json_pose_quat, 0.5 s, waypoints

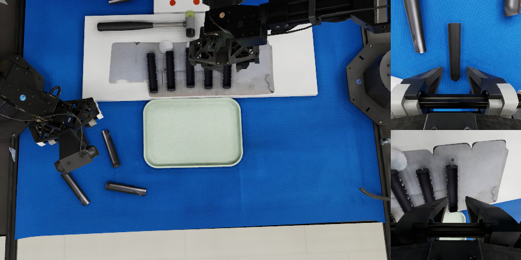R 48 -80 58, -2 -21 -98, -8 -97 21, 32. L -79 289 12, 0 0 -100, -41 91 0, 42. Camera -268 10 925, 19 -1 -98, -4 -100 0
{"right": {"position": [0.048, -0.080, 0.058], "rotation": [0.106, 0.993, -0.043, -0.006], "gripper": 0.032}, "left": {"position": [-0.079, 0.289, 0.012], "rotation": [0.001, -0.208, 0.978, -0.002], "gripper": 0.042}}

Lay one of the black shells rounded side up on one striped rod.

{"right": {"position": [0.038, -0.075, 0.084], "rotation": [0.093, 0.995, -0.043, -0.005], "gripper": 0.033}, "left": {"position": [-0.078, 0.293, 0.007], "rotation": [0.006, -0.213, 0.977, 0.008]}}
